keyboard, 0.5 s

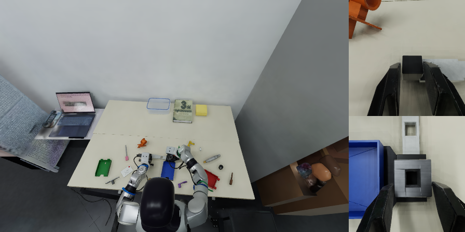R -37 988 401, -50 86 7, 14 0 99, 38. L -201 996 416, 10 51 86, 99 2 -13, 22. Camera 1021, -2 79 62, 100 2 0

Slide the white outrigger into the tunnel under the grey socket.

R> x38 L> a1 x22
